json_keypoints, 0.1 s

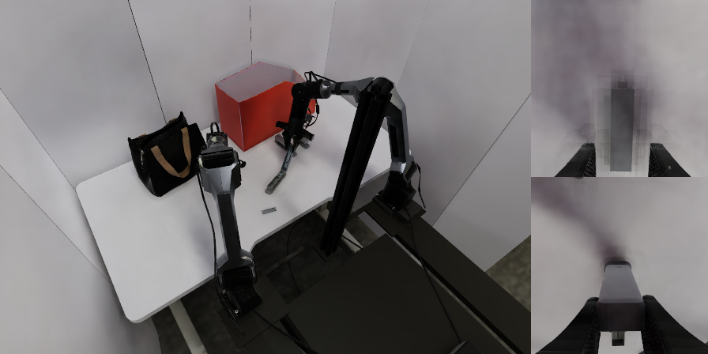R 339 -116 102, -14 27 -95, -92 -40 2, 23. L 394 149 30, 7 -1 -100, -24 -97 -1, 28. Camera -331 437 992, 53 -35 -78, -55 -84 0
{"right": {"points": [355.7, -149.0, 216.5, 358.3, -107.6, 101.9, 319.2, -124.6, 102.8]}, "left": {"points": [386.6, 150.4, 150.1, 388.7, 126.3, 30.1, 400.3, 172.6, 30.6]}}

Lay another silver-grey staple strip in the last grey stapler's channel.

{"right": {"points": [355.7, -149.0, 216.6, 355.8, -108.7, 102.0, 321.7, -123.5, 102.8]}, "left": {"points": [387.9, 151.2, 142.5, 390.7, 126.5, 22.6, 402.6, 173.2, 22.9]}}
